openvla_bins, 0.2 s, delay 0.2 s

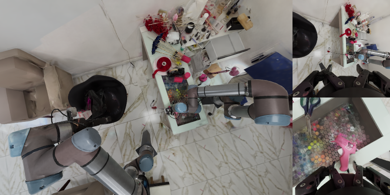R 262 109 1077, 0 11 99, -23 97 -11, 64. L -221 122 571, 56 -5 83, 80 -25 -55, 88. Camera 1114, 0 -10 -99

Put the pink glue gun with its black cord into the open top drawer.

128 128 129 128 128 128 187 128 128 128 128 128 128 254
